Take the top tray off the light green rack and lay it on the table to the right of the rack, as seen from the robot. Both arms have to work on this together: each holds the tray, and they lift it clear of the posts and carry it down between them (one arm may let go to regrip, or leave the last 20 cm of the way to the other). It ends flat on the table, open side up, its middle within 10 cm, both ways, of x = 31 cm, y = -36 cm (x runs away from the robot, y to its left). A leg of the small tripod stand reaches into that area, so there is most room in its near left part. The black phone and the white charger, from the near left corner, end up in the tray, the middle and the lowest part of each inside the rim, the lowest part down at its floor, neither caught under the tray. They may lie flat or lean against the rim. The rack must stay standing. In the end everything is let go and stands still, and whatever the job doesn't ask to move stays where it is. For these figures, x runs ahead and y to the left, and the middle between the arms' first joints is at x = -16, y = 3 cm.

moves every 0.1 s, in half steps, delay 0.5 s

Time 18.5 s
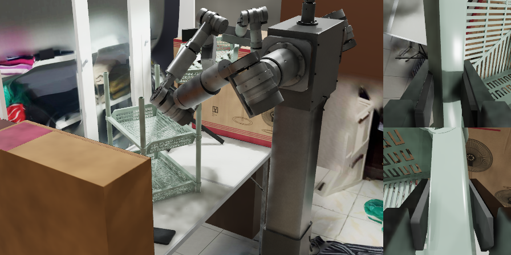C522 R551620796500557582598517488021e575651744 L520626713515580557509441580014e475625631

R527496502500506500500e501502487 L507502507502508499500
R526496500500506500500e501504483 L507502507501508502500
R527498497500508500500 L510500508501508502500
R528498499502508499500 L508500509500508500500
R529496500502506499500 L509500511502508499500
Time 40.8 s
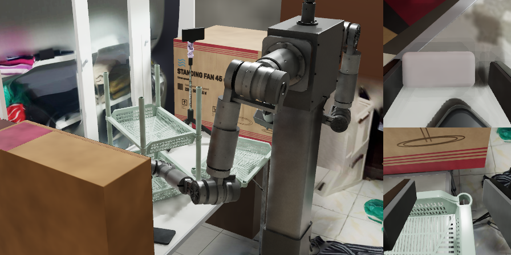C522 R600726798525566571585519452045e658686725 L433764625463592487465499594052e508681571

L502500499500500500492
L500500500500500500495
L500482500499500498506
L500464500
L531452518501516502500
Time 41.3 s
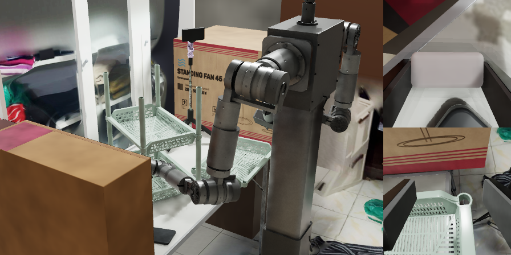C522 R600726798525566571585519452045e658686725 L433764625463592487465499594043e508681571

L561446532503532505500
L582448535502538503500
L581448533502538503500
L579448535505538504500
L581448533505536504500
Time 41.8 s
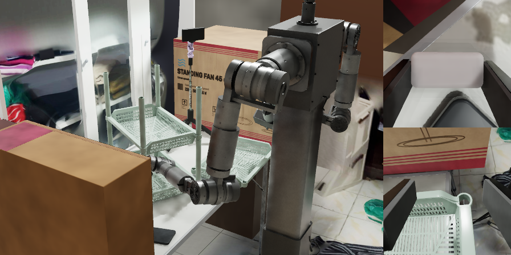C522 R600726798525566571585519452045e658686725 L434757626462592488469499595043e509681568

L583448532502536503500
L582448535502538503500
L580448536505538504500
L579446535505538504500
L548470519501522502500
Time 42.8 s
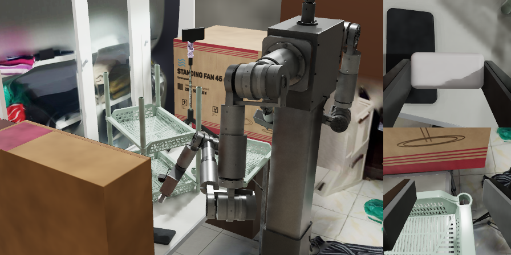C522 R600726798525566571585519452045e658686725 L474730645459589521533493594043e517682553

L516514525499510498500e510506512
L534528549499520498500e517510527
L555538574500530496500e526514540
L572544594500540496500e532516553
L587544613500546496500e538516566
L603542626501552497500e543516577
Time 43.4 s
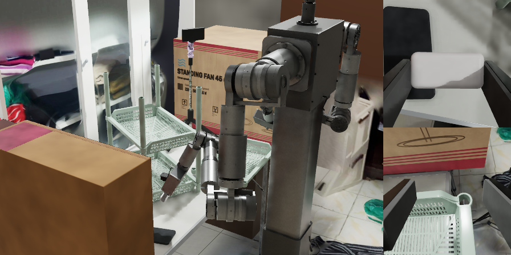C522 R600726798525566571585519452045e658686725 L474731646459589521536495593043e519683555

L616536639504556500500e547512584
L626528645507558500500e548506586
L631516649510558501500e549502590
L633504643512556504500e549496590
L629492638513554506500e546492587
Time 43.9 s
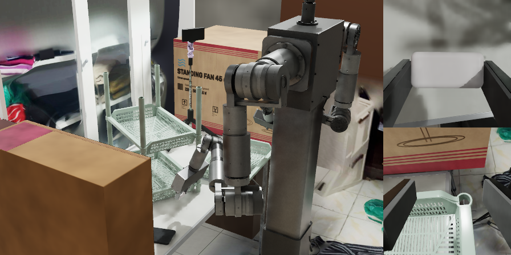C522 R600726798525566571585519452045e658686725 L494743671472590533569495572043e526686567

L626484628514552507500e544486583
L612476615516546506500e539484575
L599474598514540507500e532484565
L580474579512530507500e525484553
L561476558510522505500e519486540
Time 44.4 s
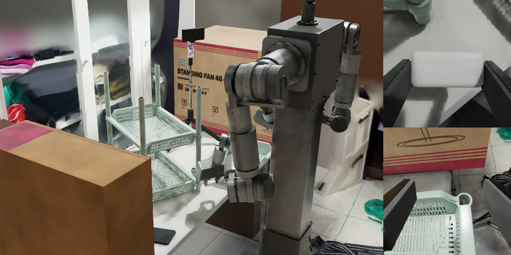C522 R600726798525566571585519452045e658686725 L527748707492586550597494525043e538686588

L536484534507514503500e511492521
L513494513e505496508
L502498503
hold
hold
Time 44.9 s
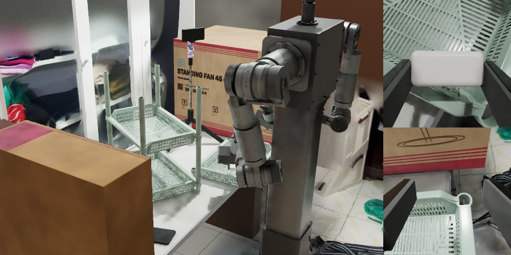C522 R600726798525566571585519452045e658686725 L550742730505579561600500491043e545683603

hold
L502510506
L500522512
L499526513
L497524514
L498524516
L498524516
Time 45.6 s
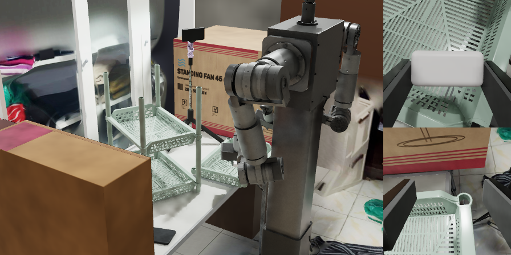C522 R600726798525566571585519452045e658686725 L553742732507579561599501488043e546682605

L499522513
L498512508
L498512508
L498516508
L498516508
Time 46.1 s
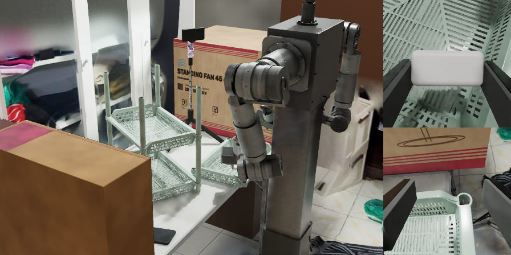C522 R600726798525566571585519452045e658686725 L553749736508579561599500487043e546681609

L498514508
L498512508
L498512508
L497512507
L496510505
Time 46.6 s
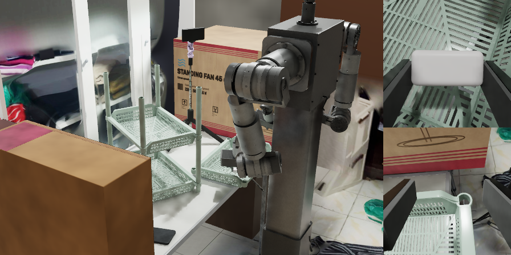C522 R600726798525566571585519452045e658686725 L552753738507579561599500488043e545680612

L499508506
L499508506
L498506504
L498506504
L499506503
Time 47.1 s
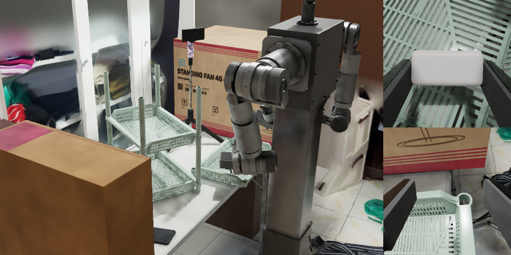C522 R600726798525566571585519452045e658686725 L552756740507579561599501488043e542679615

L499506503
L499504503
L498504504
L498504504
L499504503
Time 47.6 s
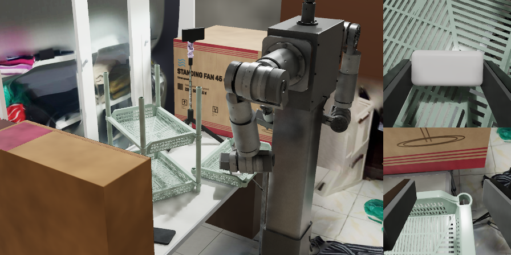C522 R600726798525566571585519452045e658686725 L552758741507579561599501488043e539678616

L499504503
L499504503
hold
L498502501
L499504503
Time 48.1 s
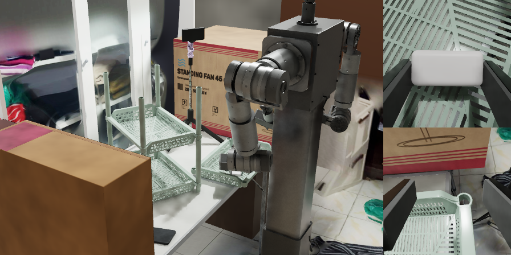C522 R600726798525566571585519452045e658686725 L552759742507579561599501488043e538677618

L499504503
L499502503
L498502501500498500516
L498502501500500500516
L500500500500500500506
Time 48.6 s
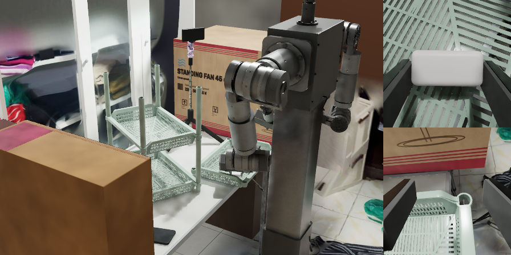C522 R600726798525566571585519452045e658686725 L552760742507579561599501488043e537676619

hold
hold
hold
L497454499
L497408499
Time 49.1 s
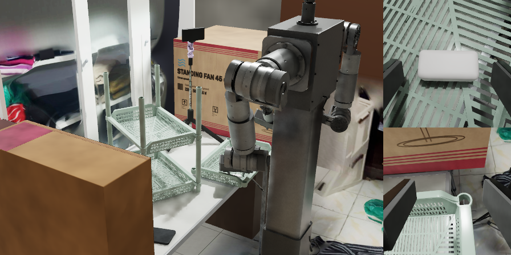C522 R600726798525566571585519452045e658686725 L552760743507579561599500488058e535676619

L487414475499494498500
L475438450496486498500e540532441
L469454434493484497495e560532435
L479454435496482493495
L476450437497482495492
L472454435495482496492
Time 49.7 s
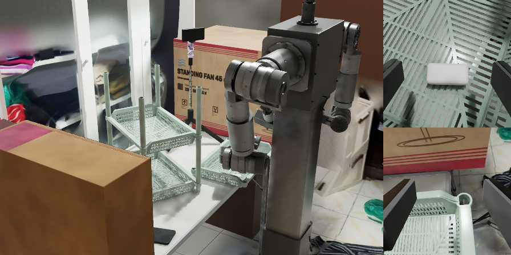C522 R600726798525566571585519452045e658686725 L551745742506579561599500490058e536678615

L473452436495484496492e536512460
L473450436495484496494e539510465
L488472463498490497500
L499492491
hold
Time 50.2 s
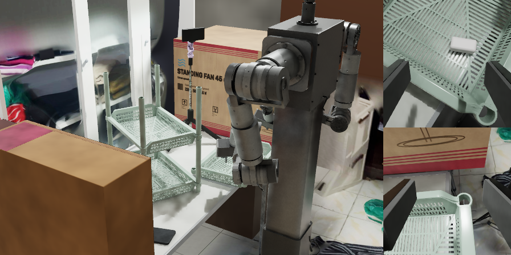C522 R600726798525566571585519452045e658686725 L543733725499582557600497506047e543683603

hold
hold
L481518486496494498500e491502489
L429564448490480495500e463508469
L356614398480462491500e429512438
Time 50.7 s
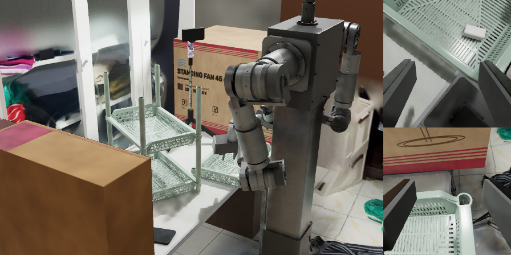C522 R600726798525566571585519452045e658686725 L540726717496583555599496513041e545685596

L284638346473444491500e395510415
L228628307473430496500e374498400
L321570373484458501500e420496435
L309544362488454503500e420486435
L250532319489430502500e396472417
L312516364490454507500e424478442
L339492383495460508500e437474450
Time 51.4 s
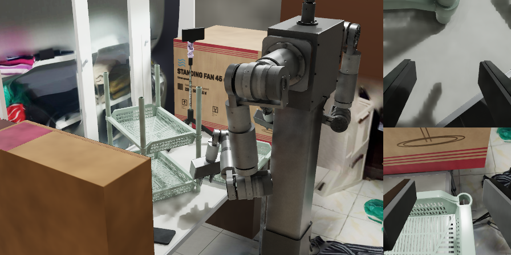C522 R600726798525566571585519452045e658686725 L500752688485592537585493552041e530686584

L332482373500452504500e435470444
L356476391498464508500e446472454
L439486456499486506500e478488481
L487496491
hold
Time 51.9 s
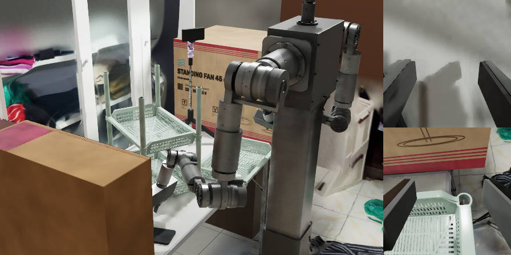C522 R600726798525566571585519452045e658686725 L455759656472594521555498584041e510682567

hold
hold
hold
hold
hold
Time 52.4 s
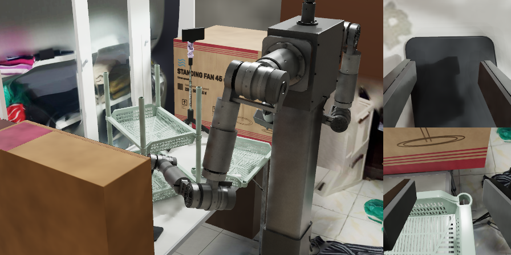C522 R600726798525566571585519452045e658686725 L436756640465592514540501592041e503678561

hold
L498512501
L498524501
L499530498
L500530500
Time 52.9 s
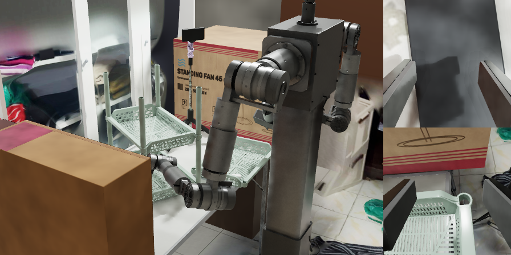C522 R600726798525566571585519452045e658686725 L436756640465592514540501592041e503678561

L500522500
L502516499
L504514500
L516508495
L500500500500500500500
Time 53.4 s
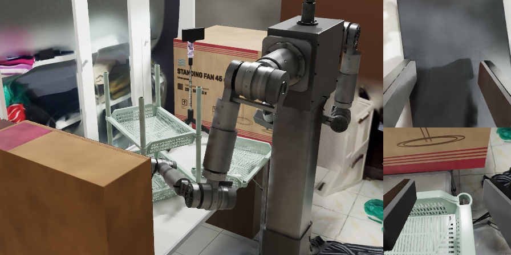C522 R600726798525566571585519452045e658686725 L436762641465593514540501592041e504678561

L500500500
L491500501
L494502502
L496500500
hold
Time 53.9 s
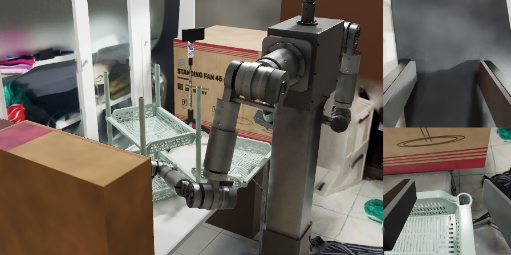C522 R600726798525566571585519452045e658686725 L436763641464592515540501592041e504679562

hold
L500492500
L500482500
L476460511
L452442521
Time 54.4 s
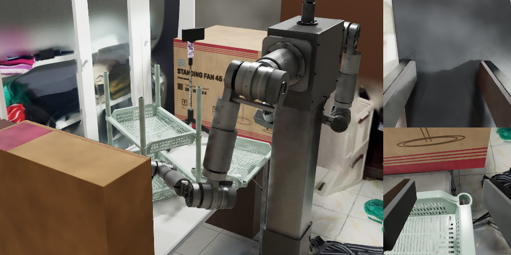C522 R600726798525566571585519452045e658686725 L435763641464592515540501592041e503678563

L461458518
L485484507
hold
hold
hold
L486502504e498500508
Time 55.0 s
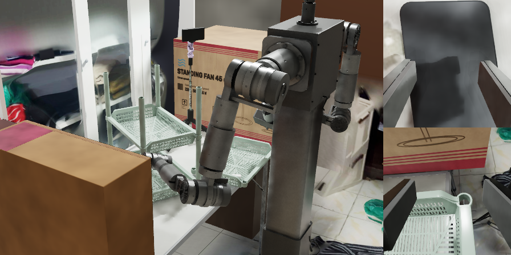C522 R600726798525566571585519452045e658686725 L429753645464592515540501592041e499677565

L455508515502498503500e497500533
L427512528504496507500e496500557
L425516534504498507500e494496573
L439518535e495494570
L464512526e496494550
L486502516e498498523
L497498507
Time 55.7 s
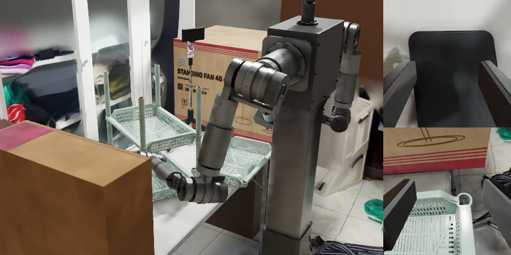C522 R600726798525566571585519452045e658686725 L421756646462591515539501592041e498676570

hold
hold
hold
L498512501
L498524501501500502500
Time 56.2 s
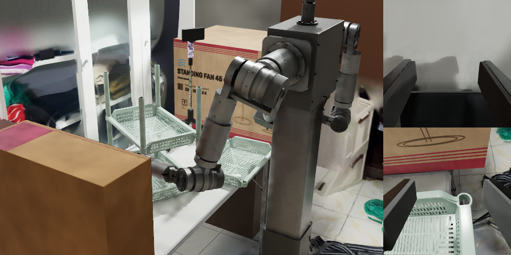C522 R600726798525566571585519452045e658686725 L412758650460590516539501592041e497675581

L500526500
L504522500
L504518500
L514510496
L523502492
L522502493
L523504492
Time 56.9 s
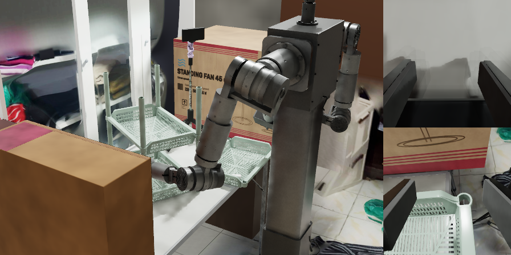C522 R600726798525566571585519452045e658686725 L412763651460590517539501592041e498675581

L528502492
L531504489
L531504489
L531504489
L531504489
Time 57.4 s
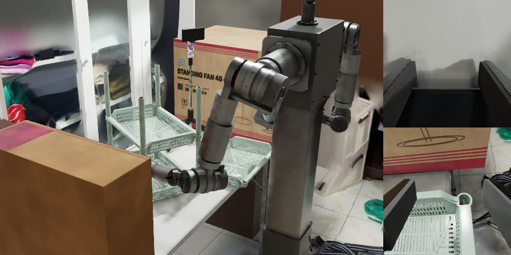C522 R600726798525566571585519452045e658686725 L416764650459590517539500592041e501677580

L530504490
L525504494
L525504491
L528502492
L531504489
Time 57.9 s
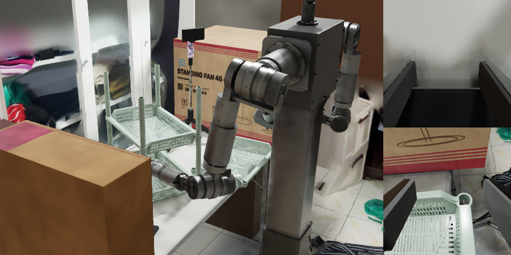C522 R600726798525566571585519452045e658686725 L423764648460590517539500592041e506680576

L531502489
L532502491500502500500
L531504492
L531504489
L525504491
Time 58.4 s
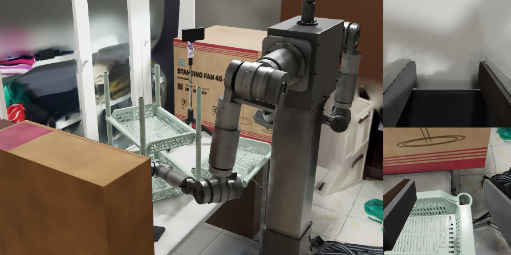C522 R600726798525566571585519452045e658686725 L430764647460590517539500592041e512682572

L525504491
L528502492
L532502491
L531502492
L530504490
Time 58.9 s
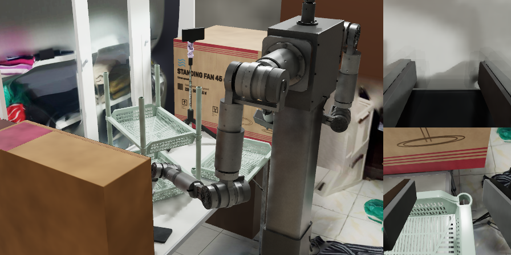C522 R600726798525566571585519452045e658686725 L437764645459590518540500592041e517684569

L530504490
L530504490
L526502493
L525502494
L523502492
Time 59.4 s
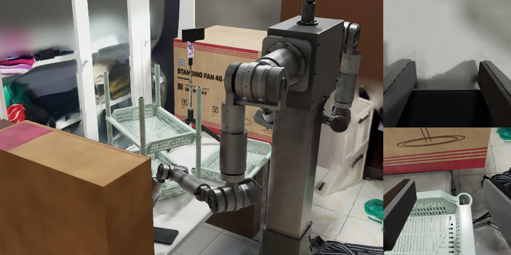C522 R600726798525566571585519452045e658686725 L443764642459590517540500592041e522685565

L521502491
L518502495
L518502495
L517502496
L514502496
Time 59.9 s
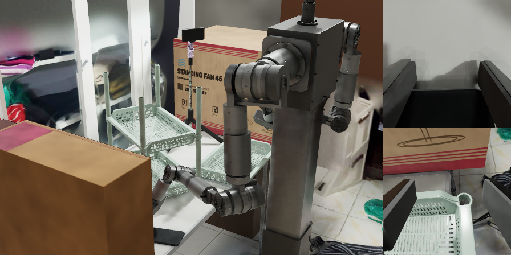C522 R600726798525566571585519452045e658686725 L449764640459590517540501592041e527686563

L512502497502502499500
L512502497
L510502493
L509502496
L509502496
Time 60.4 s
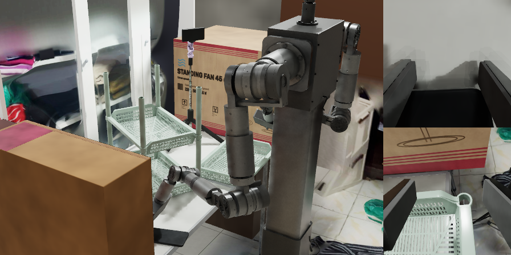C522 R600726798525566571585519452045e658686725 L452764639459590517540501592041e530686561

L508500497
L508500497
L506502498
L506502498
L506502498
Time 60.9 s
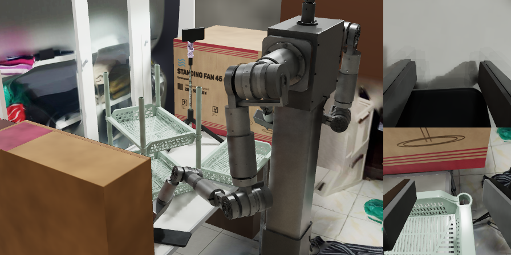C522 R600726798525566571585519452045e658686725 L455764639459589518541500591041e532686560

L506500498
L507500496
L507502496
L506502498
L506500498
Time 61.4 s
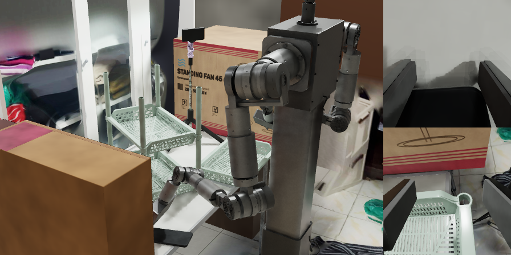C522 R600726798525566571585519452045e658686725 L456764639459589518541500591041e533686559

L506502498
L506502498
L504500500
hold
hold
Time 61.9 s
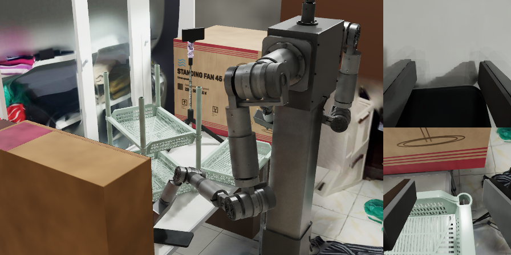C522 R600726798525566571585519452045e658686725 L457764638459589518541500591041e534686558

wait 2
L499486498
L497470499497500499500
L519464500488508510500
L540464500482518521500
L557470499481522522500
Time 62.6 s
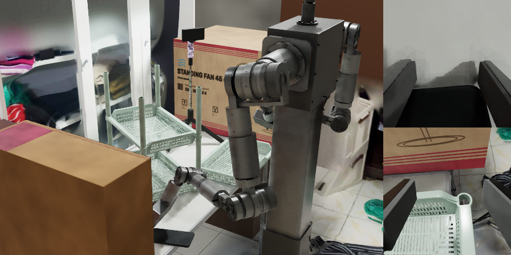C522 R600726798525566571585519452045e658686725 L458764638459589518541500591041e535686558

L557470496479520523500
L557470499481520522500
L558470501481522522500
L557470499479522523500
L558470498479520523500
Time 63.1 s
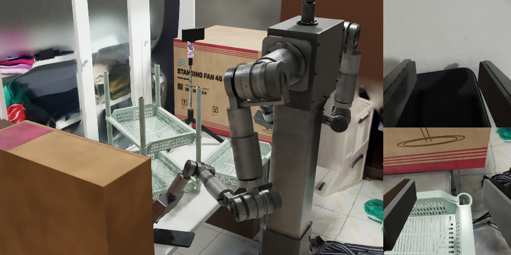C522 R600726798525566571585519452045e658686725 L464756637450586512548516586041e539686557

L557470496481520522500
L556472498481520522500
L535486499487512513500
L514500500497504502500
hold
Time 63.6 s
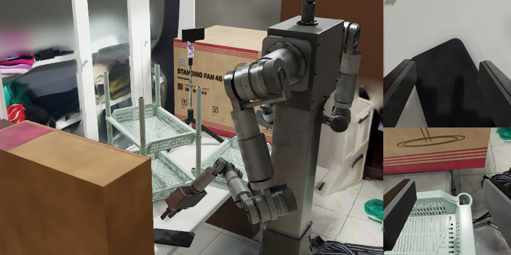C522 R600726798525566571585519452045e658686725 L477746636433574507556543571041e549686554

hold
hold
L500502496497500502500e501500502
L500510481487502509500e506500501
L502522466476506518500e510498501
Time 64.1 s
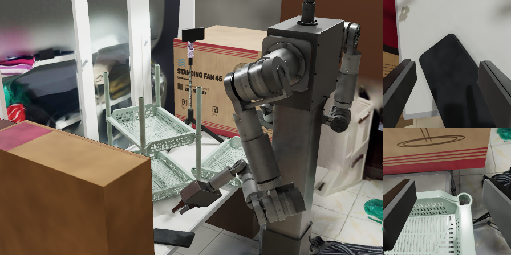C522 R600726798525566571585519452045e658686725 L485742637427568508557554562041e553685552

L507530455470508527500e517498501
L516530451464512533500e522498500
L528528456461518535500e524496501
L541528464461524535500e524496501
L555526474462530534500e524496501
L566526484465532530500e524496501
L570526491470532524500e523496502
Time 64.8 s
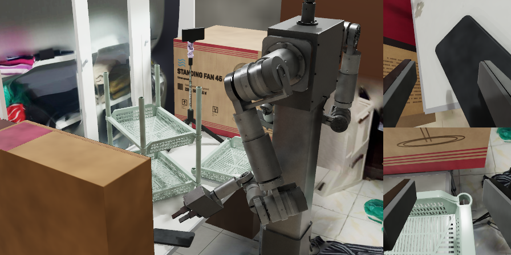C522 R600726798525566571585519452045e658686725 L486747628415553499547576544041e556685552

L569522496479530519500e521496499
L557518496484524513500e516496499
L537514498490514507500e509498499
L513506499497506502500e503500501
hold
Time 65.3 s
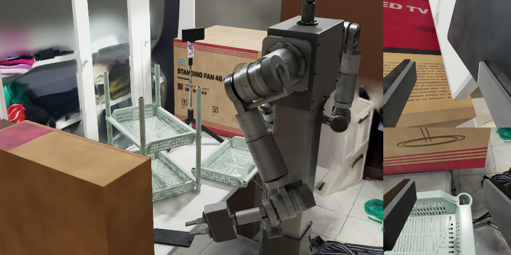C522 R600726798525566571585519452045e658686725 L500753622404526511527596506041e561684552

hold
hold
hold
L496512500
L494524502
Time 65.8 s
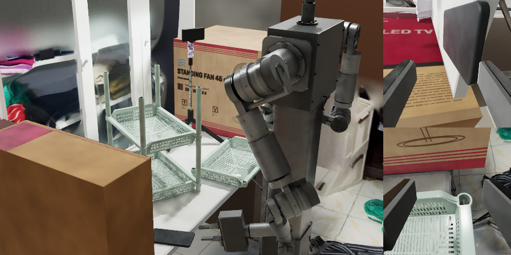C522 R600726798525566571585519452045e658686725 L508755622404521521521598496041e564684553

L491528501
L491526504
L489526505
L491522504
L482512505498498501494
L474508507500498500494
L470506510
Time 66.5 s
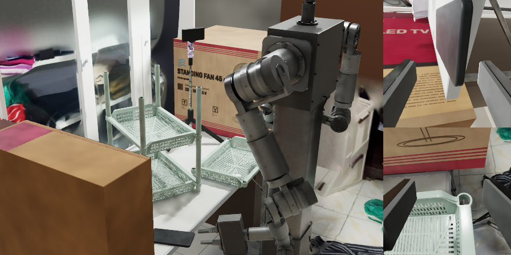C522 R600726798525566571585519452045e658686725 L507761621405522521521598496041e562685556

L471504507
L473504506
L474504505
L476504504
L482504502
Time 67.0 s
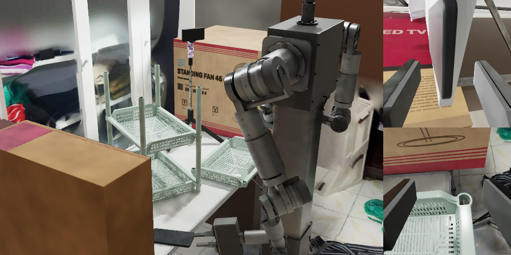C522 R600726798525566571585519452045e658686725 L502764623404521520521598496035e559686561

L485466503498500501492
L486428504498500501492
L493452497502500499483
L498488494502500499483
L501500497500500500488
